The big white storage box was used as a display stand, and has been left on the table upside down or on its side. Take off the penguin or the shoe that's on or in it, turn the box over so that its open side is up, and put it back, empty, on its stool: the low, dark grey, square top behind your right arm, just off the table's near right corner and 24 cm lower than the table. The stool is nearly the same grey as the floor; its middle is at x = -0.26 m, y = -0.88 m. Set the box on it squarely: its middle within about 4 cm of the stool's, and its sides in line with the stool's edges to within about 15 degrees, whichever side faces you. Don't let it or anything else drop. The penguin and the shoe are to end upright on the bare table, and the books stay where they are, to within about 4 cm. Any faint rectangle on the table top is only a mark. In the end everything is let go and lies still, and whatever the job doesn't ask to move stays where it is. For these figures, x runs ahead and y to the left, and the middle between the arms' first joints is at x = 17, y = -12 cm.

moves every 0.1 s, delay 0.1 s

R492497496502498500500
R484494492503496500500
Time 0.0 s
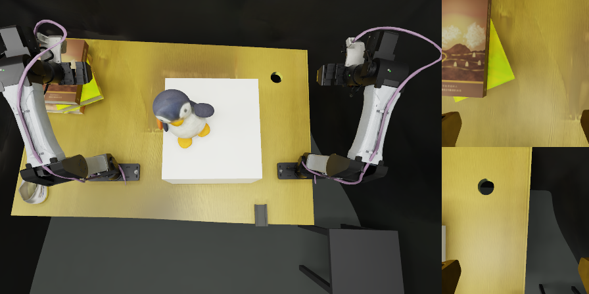C578 R603685351500589546600497506094 L390684342503588547600493505094

R466488482507491501500
R451482473511488501500
R440478466514484503500
R438476465516483504500
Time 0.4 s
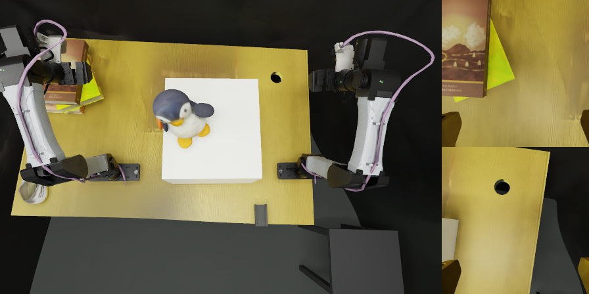C578 R590682345493585552598496519094 L390684342503588547600493505094

R441477467515484505500
R443479470514485506500
R446479472514486507500
R449478474515486509500
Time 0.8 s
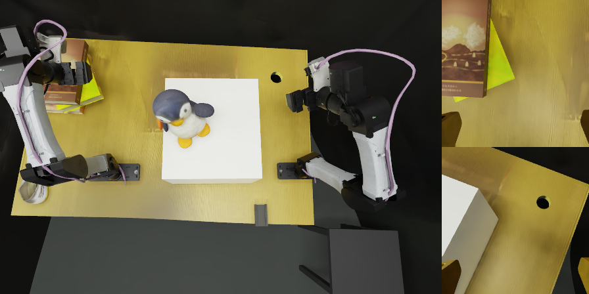C578 R565673330471574560588495548094 L390684342503588547600493505094

R450476474516487510500
R449474475516487511500
R446472474517487512500
R443472474517488513500
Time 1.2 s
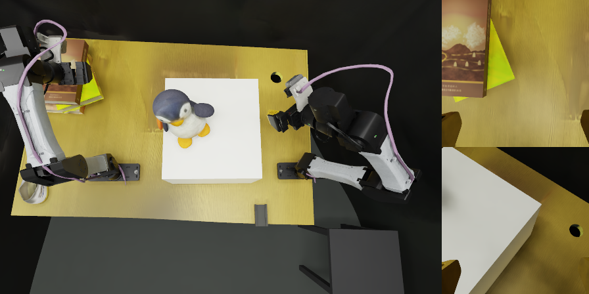C578 R547667316448561560572494569094 L390684342503588547600493505094

R439474473518489513500
R436474472519490513500
R433476472519492512500
R432476472520494512500
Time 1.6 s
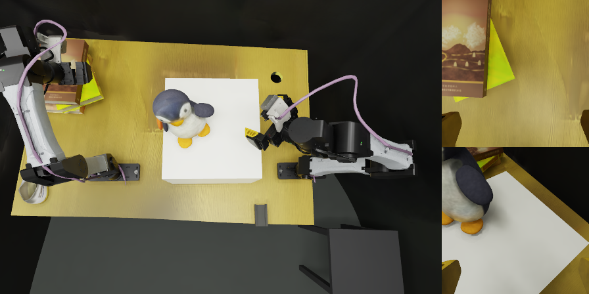C578 R530663305433549556559488580094 L390684342503588547600493505094

R433480475520496511500
R435483477520497510500
R449485485516499509500
R463483491513501509500
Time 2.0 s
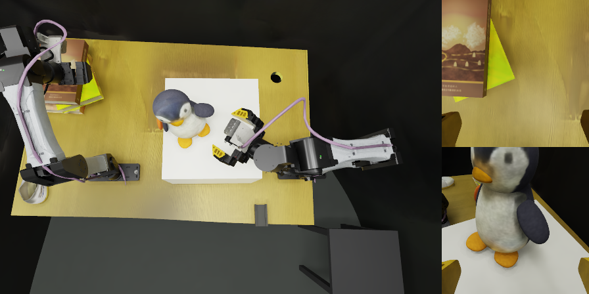C578 R505663293425535557550473582094 L390684342503588547600493505094

R481484498508502508500
R491487501505502506500
R497490502503502504500
R499494502502502503500
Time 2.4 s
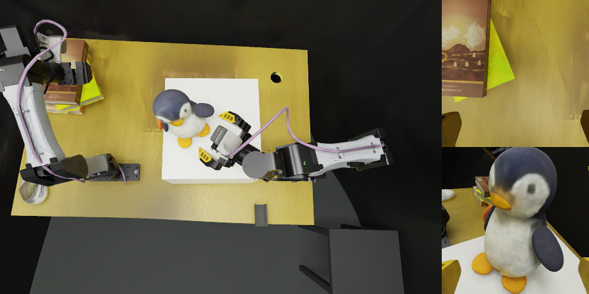C578 R500660292424528559552471580094 L390684342503588547600493505094

R499496501501502502500
R499497501
hold
hold
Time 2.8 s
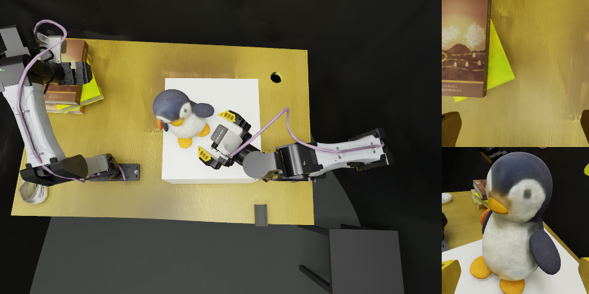C578 R500659292425526560554471579094 L390684342503588547600493505094

hold
hold
hold
hold
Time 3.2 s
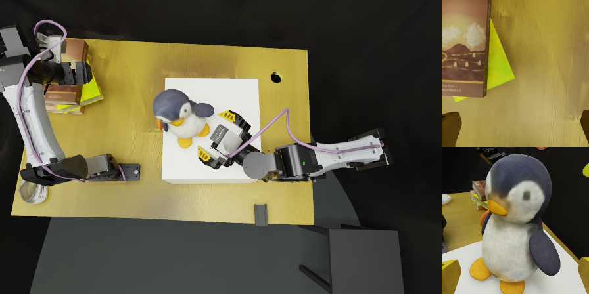C578 R500659292425525561554471579094 L390684342503588547600493505094

R496502503500499501500
R492503507499498501500
R482507514497496502500
R474509521495494503500
R467511522495492503500
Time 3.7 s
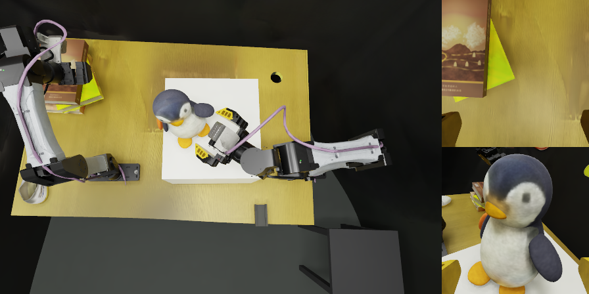C578 R498660296424525560554472579094 L390684342503588547600493505094

R463512519496491503500
R463509513497491503500
R465507511498493503500
R470503509498494503500
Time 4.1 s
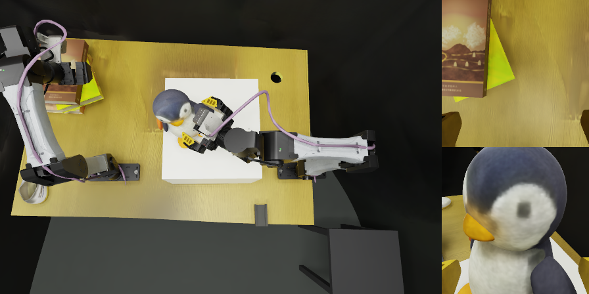C578 R486667305422528557551475582094 L390684342503588547600493505094

R475497509499495504500
R479490508499496505500
R481488508499497505500
R484489506499497504500
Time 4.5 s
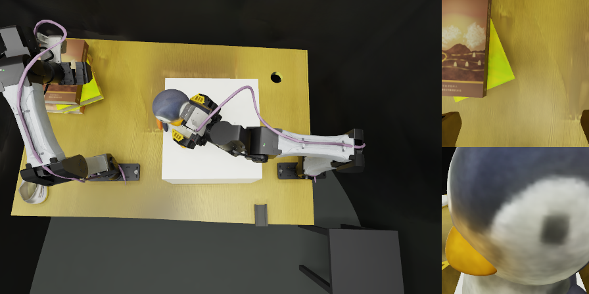C578 R480670308422528555550475583094 L390684342503588547600493505094

R488491505500497504500
R493491503500498503500
R495491501500498503500
R496492501499498503500
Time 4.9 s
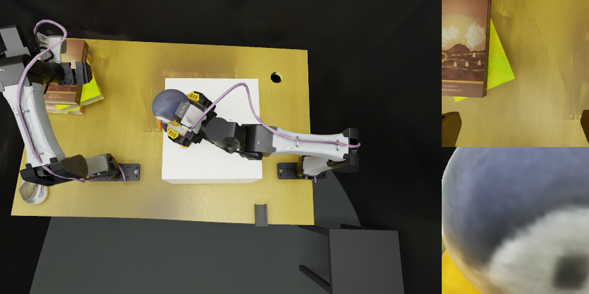C578 R477670309421527555549476584094 L390684342503588547600493505094

R496492501499498503500
R497492501499498502500
R497492501
R498492501
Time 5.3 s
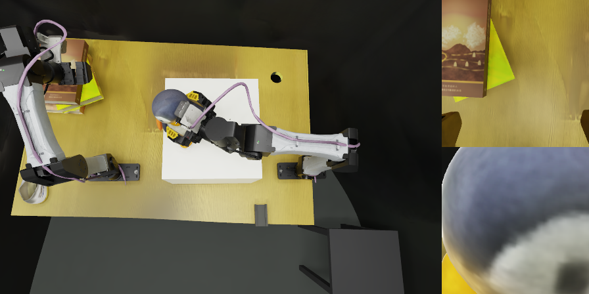C578 R477669309420527554549477584094 L390684342503588547600493505094

R500495500
hold
hold
hold
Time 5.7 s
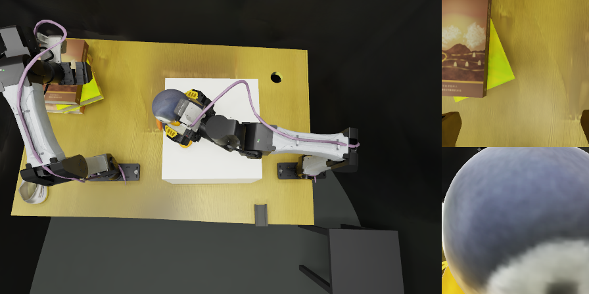C578 R477667309419526553549477584094 L390684342503588547600493505094

R501500501500501500495
R501500501500501500495
R501500500500500500490
R500501500500500500490
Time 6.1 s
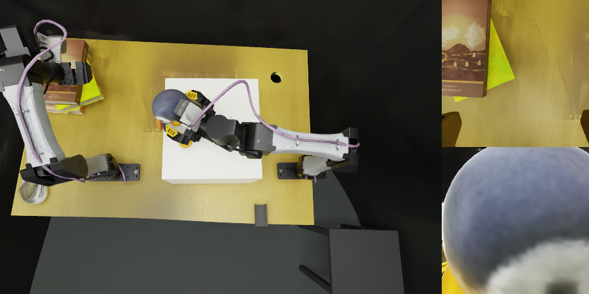C578 R477667309419526553549477584087 L390684342503588547600493505094

R500501499500500500490
R500500499500500500490
R500500499500500500490
R500501499500500500490
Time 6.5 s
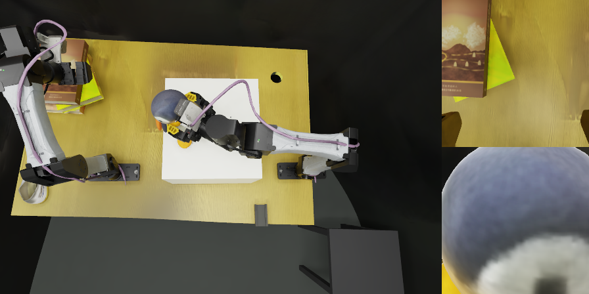C578 R477667309419526553549477584076 L390684342503588547600493505094

R500501499500500500490
R500501500500500500490
R500500500500500500495
R500500500500500500495
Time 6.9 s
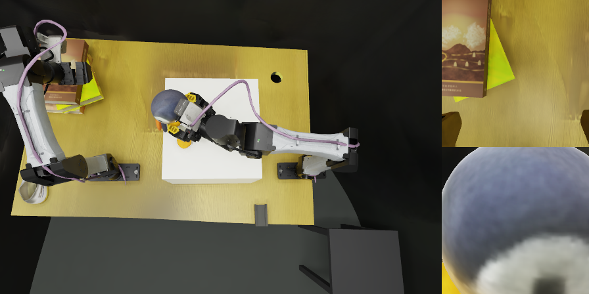C578 R477667309419526553549477584073 L390684342503588547600493505094

R500500500500500500495
R500500500500500500505
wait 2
R500498500
R500497500
R501489501
R501481501
R503469501
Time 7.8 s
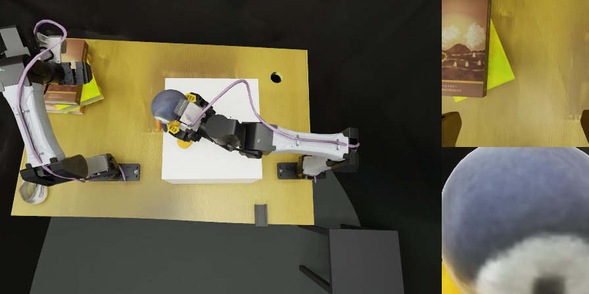C578 R477667309420527553548477584073 L390684342503588547600493505094

R505460502
R506463503
R507471504
R504486503
